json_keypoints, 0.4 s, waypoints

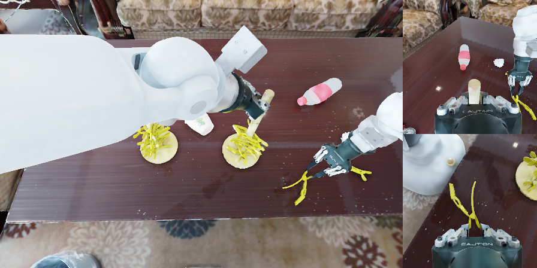R 486 -352 57, -17 33 -93, 89 45 -1, 23. L 588 -157 298, 36 -62 -70, -87 -50 -1, 21. Camera 302 0 707, 45 -1 -89, -1 -100 1
{"right": {"points": [506.6, -391.8, 168.4, 466.4, -362.2, 57.1, 505.3, -342.7, 56.8]}, "left": {"points": [544.6, -82.6, 382.0, 569.6, -167.1, 297.9, 605.6, -146.6, 298.2]}}

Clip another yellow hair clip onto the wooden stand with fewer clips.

{"right": {"points": [547.7, -383.6, 260.5, 525.1, -336.1, 151.5, 557.0, -331.9, 151.4]}, "left": {"points": [543.9, -82.3, 380.6, 573.5, -163.4, 296.0, 598.8, -149.0, 296.1]}}
